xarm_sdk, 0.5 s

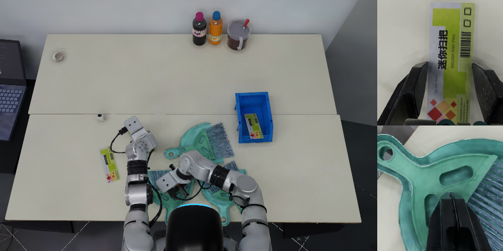R 213 85 25, -41 39 -82, 77 63 -9, 0. L 415 211 12, 41 30 -86, 59 -80 0, 45. Camera -30 0 1117, 41 3 -91, 2 -100 -2
right.set_servo_cartesian([213.5, 85.2, 25.1, -173.8, -33.9, 125.6])
right.set_gripper_position(0)
left.set_servo_cartesian([415.1, 211.5, 11.8, 179.8, -30.2, 36.6])
left.set_gripper_position(459)

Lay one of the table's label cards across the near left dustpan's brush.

right.set_servo_cartesian([213.3, 74.0, 48.4, -174.5, -32.9, 128.7])
right.set_gripper_position(340)
left.set_servo_cartesian([399.4, 200.1, 40.9, 180.2, -29.9, 24.1])
left.set_gripper_position(346)
